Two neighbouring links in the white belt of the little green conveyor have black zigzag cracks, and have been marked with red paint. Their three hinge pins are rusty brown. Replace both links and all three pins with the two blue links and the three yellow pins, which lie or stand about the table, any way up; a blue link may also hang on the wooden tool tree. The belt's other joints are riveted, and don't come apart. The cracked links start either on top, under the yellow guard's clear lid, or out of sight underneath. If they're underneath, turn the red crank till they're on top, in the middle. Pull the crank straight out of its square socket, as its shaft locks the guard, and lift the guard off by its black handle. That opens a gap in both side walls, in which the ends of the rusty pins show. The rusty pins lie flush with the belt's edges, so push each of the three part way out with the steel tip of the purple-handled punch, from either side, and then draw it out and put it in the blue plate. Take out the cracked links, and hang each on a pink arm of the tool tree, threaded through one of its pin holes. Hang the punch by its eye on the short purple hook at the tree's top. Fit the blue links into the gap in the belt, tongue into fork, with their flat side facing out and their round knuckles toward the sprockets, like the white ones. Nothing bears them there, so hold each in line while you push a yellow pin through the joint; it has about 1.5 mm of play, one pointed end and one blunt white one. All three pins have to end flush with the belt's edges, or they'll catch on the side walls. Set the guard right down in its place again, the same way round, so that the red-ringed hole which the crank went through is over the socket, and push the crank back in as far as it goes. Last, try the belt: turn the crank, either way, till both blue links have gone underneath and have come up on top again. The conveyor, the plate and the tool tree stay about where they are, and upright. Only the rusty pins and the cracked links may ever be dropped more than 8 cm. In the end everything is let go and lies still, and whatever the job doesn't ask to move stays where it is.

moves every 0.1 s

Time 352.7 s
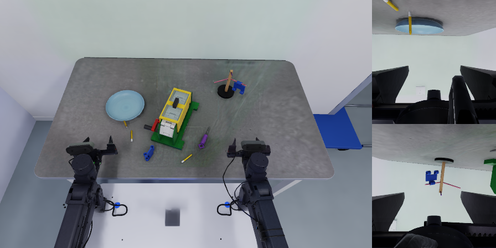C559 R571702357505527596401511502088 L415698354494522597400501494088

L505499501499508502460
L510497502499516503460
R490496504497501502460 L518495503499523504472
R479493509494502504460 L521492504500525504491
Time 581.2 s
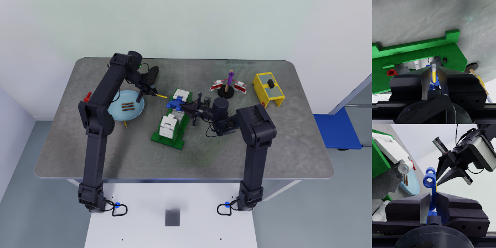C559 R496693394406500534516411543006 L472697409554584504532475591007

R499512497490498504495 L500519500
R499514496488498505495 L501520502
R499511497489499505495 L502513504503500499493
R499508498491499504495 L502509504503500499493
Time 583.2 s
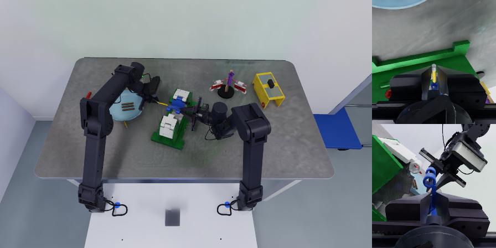C559 R496699392406499533521421557006 L472710410554584504532475591007

hold
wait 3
R500503500498500500495
R500506499497499501495
R500505499
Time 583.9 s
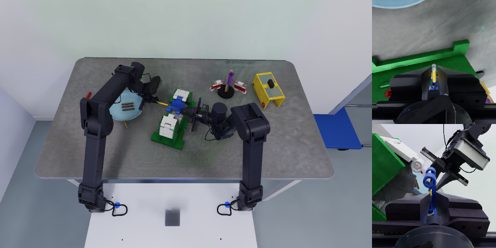C559 R496700392406500533521422559006 L472710410554584505532474591007

R500504500
R500505500
R500505500
R501504501501500500495
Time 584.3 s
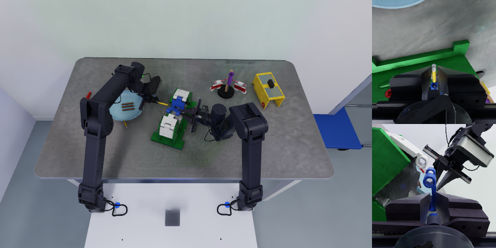C559 R496703392406500533521423560006 L472710410554584505532475591007

R502503503504500499495
R502503503503500499495
R503502504506499498495
R503503505508499497495
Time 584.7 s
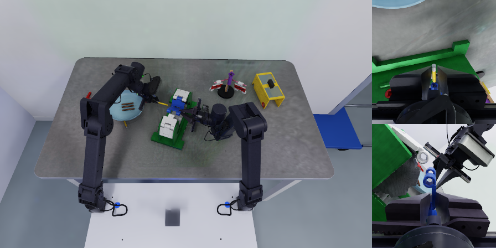C559 R496704394406499533520420556006 L472710410554584505532475591007

R502503504507499498495
R502504503507499497495
R502504504509499497495
R502503504508500497495
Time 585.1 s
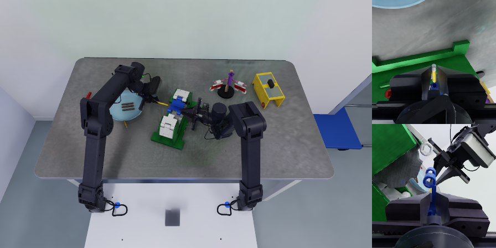C559 R497705395405499533518414549006 L472710410554584505532475591007

R502502501504500498495
hold
hold
hold
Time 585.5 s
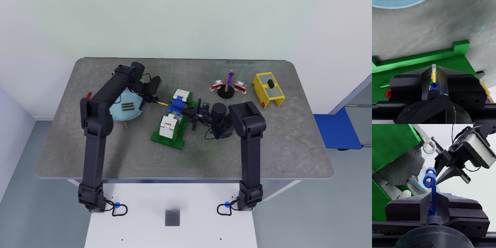C559 R497706395405499533517413547006 L472710410554584505532475591007

hold
L503500499
R501499501 L505500497
L507500497
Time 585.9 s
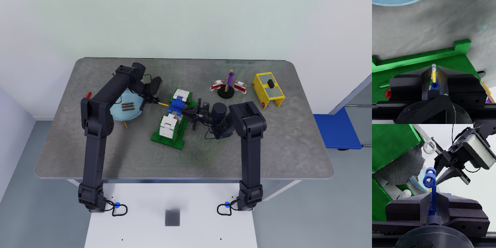C559 R497705395405500532516413547006 L474711409554584504532475591007

L507498497
L506497498
L505497498
L506498499
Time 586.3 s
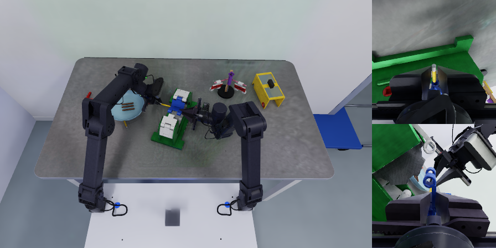C559 R497705395405500532516413547006 L476711408554584503532475591007

L506498499
L505498499
L505498498
L505498498
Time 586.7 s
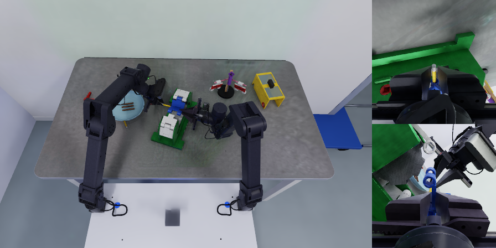C559 R497705395405500532516413547006 L479711407554584504532475591007

L506498498
L506498498
L506498498
L505498498
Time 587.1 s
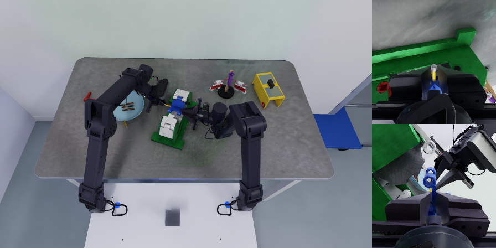C559 R497705395405500532516413547006 L481711406554584504532475591007

L505498498
L506498498
L505498498
L506498498
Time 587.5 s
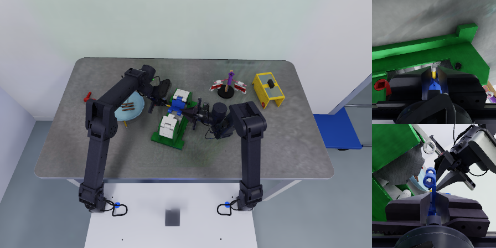C559 R497705395405500532516413547006 L484710405554584504532475591007

L506499498
L506499499
L505499499
L505499498
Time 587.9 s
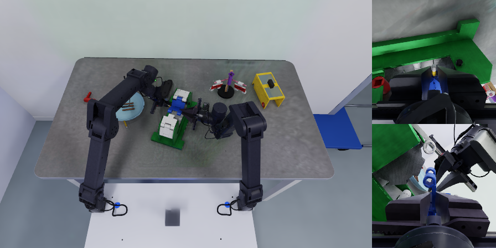C559 R497705395405500532516413547006 L486710404555584504532475591007

L505499499
L503499500
hold
hold
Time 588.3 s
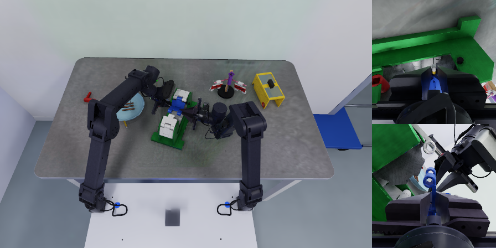C559 R497705395405500532516413547006 L488710404554584504532475591007

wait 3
L499499501501500500514
L499499501501500500510
L500499500501500500507
hold
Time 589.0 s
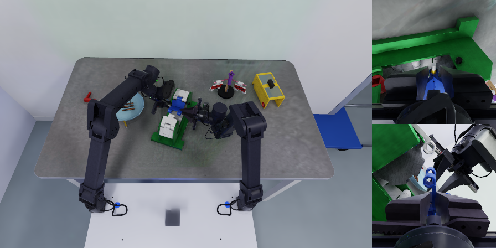C559 R497705395405500532516413547006 L487710404554584505532474591016

hold
hold
L490500503499500498500
L481500507498499497500
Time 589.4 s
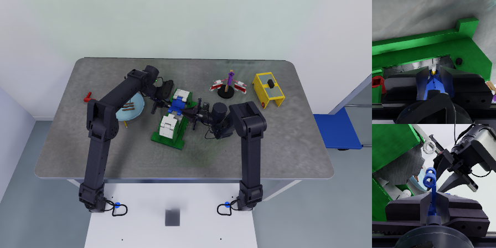C559 R497705395405500532516413547006 L486710405555584505531474591016

L483500505498499497500
L493501501495496492483
L504501496492494486483
L504499499491491482495
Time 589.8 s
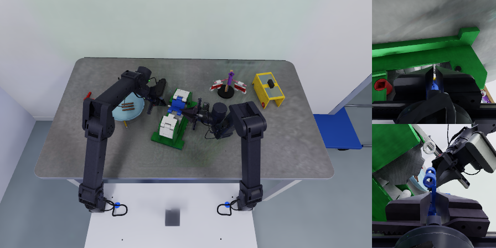C559 R497705395405500532516413547006 L482711405563578503522478595000

L502496502491489481500
L503496502491489480500
L504496502491490480500
L504495502491490481500
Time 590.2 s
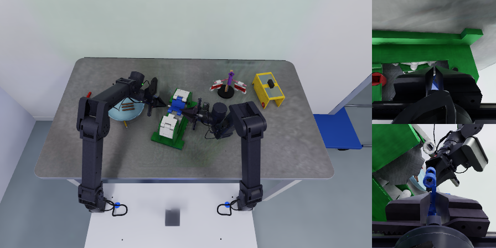C559 R497705395405500532516413547006 L482712406578562506504486599000

L503495502491490481500
L503494502491490481500
L502495503491489481500
L502494503492489481500
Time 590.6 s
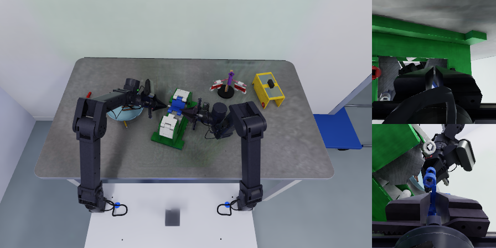C559 R497705395405500532516413547006 L482712405589544511487500599000

L502493504492490481500
L501493504492490481500
L501493504492490481500
L503494503493490483500
